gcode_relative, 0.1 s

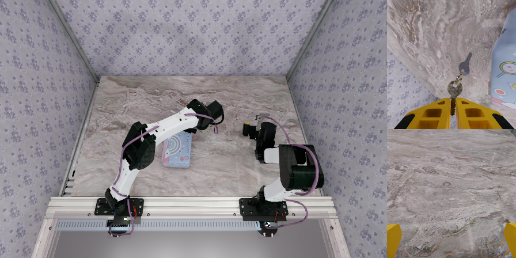R 373 -325 64, 88 -11 -46, -9 -99 6, 93. L 358 25 128, 54 35 -77, -84 31 -45, 5. Camera -164 -8 945, 50 0 -86, 0 -100 0

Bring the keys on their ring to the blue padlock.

T2 G91 G1 X-5.2 Y3.1 Z-2.1 A-3.0 B2.5 C-0.7 S0.9
